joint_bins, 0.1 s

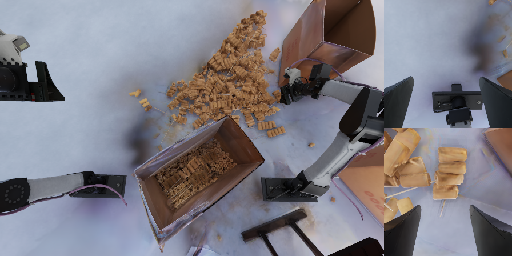R joints -14 129 83 -21 -16 -43, 463 -501 63, 43 19 -88, 52 -85 7, 65. L joints 11 85 109 -87 6 11, 272 457 412, 46 -2 -89, -3 -100 1, 87. Camera 53 6 830, 28 1 -96, 2 -100 -1

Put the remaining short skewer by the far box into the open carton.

128 128 128 128 128 128 192 128 128 128 128 128 128 255
